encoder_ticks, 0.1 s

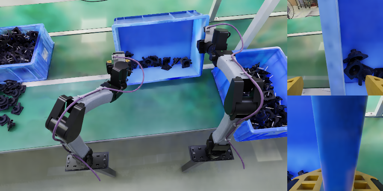R joints -4 104 81 -6 -8 -4, 542 -328 229, 87 8 -49, 8 -100 -1, 16. L joints -34 99 59 21 -38 -6, 455 127 215, 96 9 -25, 7 -99 -10, 70. Camera -151 18 938, 48 -1 -88, -6 -100 -2
1999,3235,2971,1977,1956,2000,16,1665,3172,2718,2287,1616,1982,70

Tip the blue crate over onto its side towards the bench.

1985,3131,2752,2182,1932,2003,0,1644,3071,2799,2088,1615,1909,70
